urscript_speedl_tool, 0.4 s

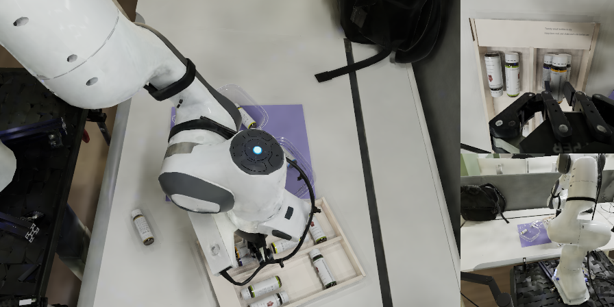R 37 828 300, 1 100 -1, -37 1 93, 28. Camera 878, 0 85 53, 100 0 0

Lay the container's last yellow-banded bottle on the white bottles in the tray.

speedl(in_tool([-0.025, 0.060, -0.118, -0.04, -0.01, 0.23]), a=5)
rq_move(175)
